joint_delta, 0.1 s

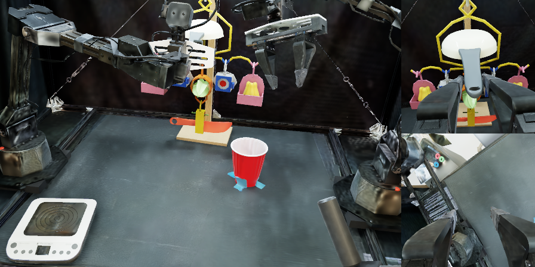R joints 3 -7 -13 34 110 -41, -129 -184 374, -51 -10 -85, 45 81 -37, 43. L joints -18 18 -9 89 104 -99, 79 28 375, 100 -8 2, -8 -100 0, 23. Camera -808 -98 618, 88 9 -47, 12 -99 4

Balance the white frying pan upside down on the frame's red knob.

R500500500500500500501 L531491515505469496477
